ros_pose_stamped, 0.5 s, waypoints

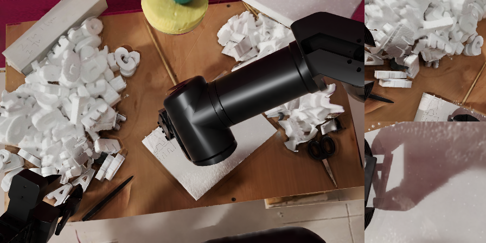R 350 -4 54, -1 1 -100, -96 -27 0, 57. L 293 257 138, 46 -39 -80, -64 -77 1, 40. Camera 160 51 1056, 22 -5 -97, -23 -97 0
right_pose: {position: {x: 0.3501, y: -0.0044, z: 0.0539}, orientation: {x: -0.798, y: 0.603, z: 0.006, w: 0.002}}
right_gripper: {position: 0.0575}
left_pose: {position: {x: 0.2927, y: 0.2572, z: 0.1375}, orientation: {x: 0.892, y: -0.320, z: 0.300, w: 0.111}}
left_gripper: {position: 0.0403}

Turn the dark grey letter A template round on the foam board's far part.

right_pose: {position: {x: 0.3766, y: -0.0133, z: 0.0347}, orientation: {x: -0.857, y: 0.515, z: 0.000, w: 0.001}}
right_gripper: {position: 0.0219}
left_pose: {position: {x: 0.2928, y: 0.2562, z: 0.1372}, orientation: {x: 0.893, y: -0.316, z: 0.301, w: 0.110}}
left_gripper: {position: 0.0399}
